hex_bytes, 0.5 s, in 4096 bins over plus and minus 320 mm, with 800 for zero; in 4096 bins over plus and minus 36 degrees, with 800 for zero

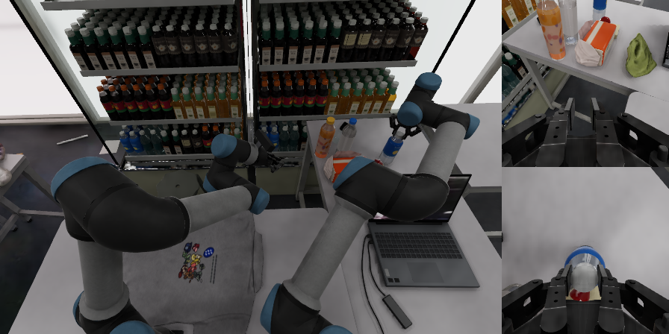R 632 801 836, 11 99 13, 75 0 -67, 30. L 89 766 656, 66 67 33, 44 0 -90, 20. Camera 987, -2 77 64, 100 2 0

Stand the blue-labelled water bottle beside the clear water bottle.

7D67517D47FA80986AFFD800800800800800800C3A
